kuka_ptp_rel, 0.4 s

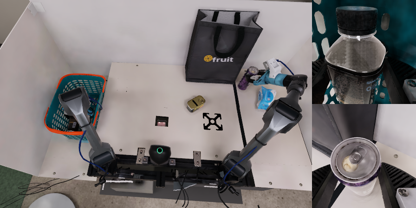R joints -40 122 -99 56 65 -92, 495 -442 269, 65 45 -62, 55 -84 -3, 55. L joints 29 127 -65 43 34 -9, 274 557 37, -12 39 -91, 1 -92 -39, 69. Camera -197 44 1093, 50 3 -87, 6 -100 0

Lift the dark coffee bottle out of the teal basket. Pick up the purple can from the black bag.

R: PTP_REL {A1 -3.88, A2 -5.37, A3 3.33, A4 1.05, A5 1.86, A6 -4.35}
R: GRIP(13.8)
L: PTP_REL {A1 -1.77, A2 -8.52, A3 -0.63, A4 -7.78, A5 7.55, A6 8.21}
L: GRIP(28.1)
